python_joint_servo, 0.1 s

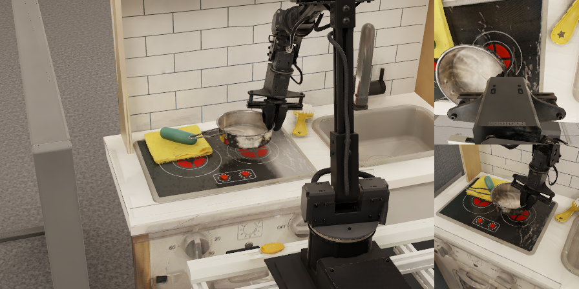R joints -7 18 16 11 58 -10, 326 -13 64, -3 15 -99, -5 -99 -15, 7. Camera -665 336 640, 83 -21 -51, -25 -97 0
arm.servo_j([-0.118, 0.309, 0.283, 0.190, 1.021, -0.174])
arm.gripper.move(0.007)

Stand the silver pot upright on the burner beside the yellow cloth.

arm.servo_j([-0.143, 0.326, 0.259, 0.184, 1.015, -0.159])
arm.gripper.move(0.000)
